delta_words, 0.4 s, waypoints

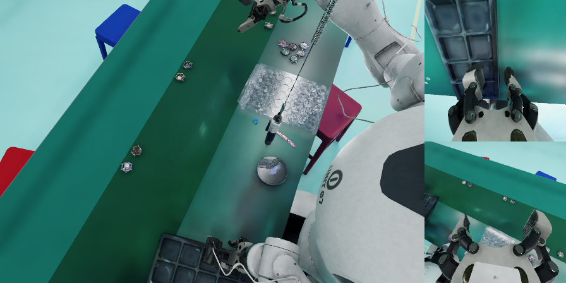R 71 582 656, -83 56 0, 1 0 100, 120. L 52 892 22, -39 91 11, 28 0 96, 40. Camera 962, 0 92 40, 100 0 0

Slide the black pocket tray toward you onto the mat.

L right 12 down 13 away 2 ccw 1 close 1
